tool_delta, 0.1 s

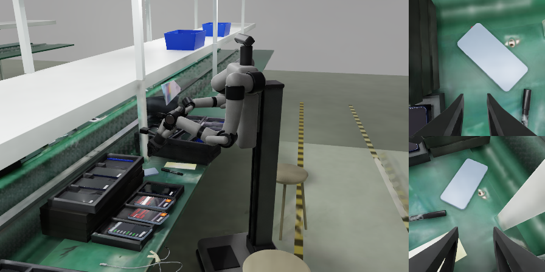R -245 721 1965, -50 65 -56, -77 -4 64, 39. L -275 738 1756, -50 85 17, 35 2 94, 25. Base. Camera 883, 0 34 94, 100 0 0

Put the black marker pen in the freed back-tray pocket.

R500500500500500500501 L476519504498499502507 B500500500
